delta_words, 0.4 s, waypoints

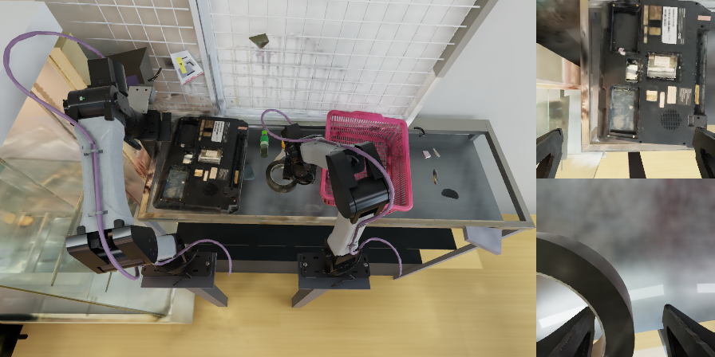R 119 873 469, 6 98 18, 98 -3 -18, 45. L -286 595 449, 2 89 46, 100 -1 -2, 90. Camera 896, 2 88 47, 100 -2 0

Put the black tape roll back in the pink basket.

R left 5 away 5 tipaway 1 tipleft 1 open 1 L right 0
